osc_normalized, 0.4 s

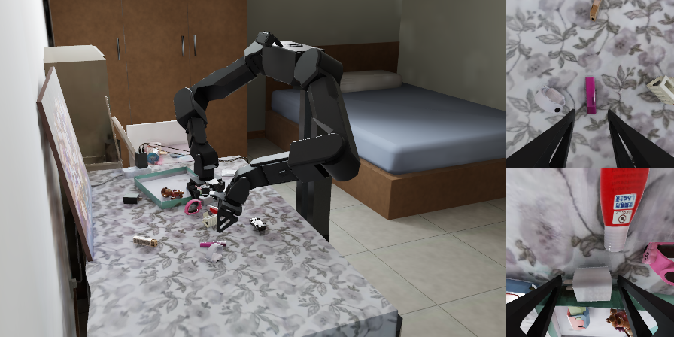R 416 -79 15, 2 -9 -100, 97 25 0, 84. L 479 258 72, 41 -16 -90, -37 -93 0, 48. Base. Camera 972 1664 803, -37 -86 -34, -92 39 0

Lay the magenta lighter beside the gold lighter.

[0.000, 0.000, 0.000, 0.000, 0.000, 0.000, -0.69, 0.116, -0.057, -0.309, 0.004, 0.018, 0.103, 0.01, 0.000, 0.000, 0.000]
